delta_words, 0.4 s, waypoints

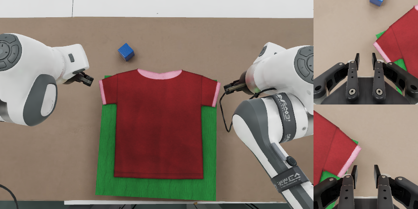R 258 677 149, -4 99 13, 94 0 33, 32. L -261 674 181, 4 99 13, 90 3 -44, 32. Camera 863, -1 99 12, 100 1 0

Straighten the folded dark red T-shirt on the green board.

R right 52 up 14 near 40 cw 23 open 1 L left 42 up 8 near 40 ccw 24 tipright 1 open 1
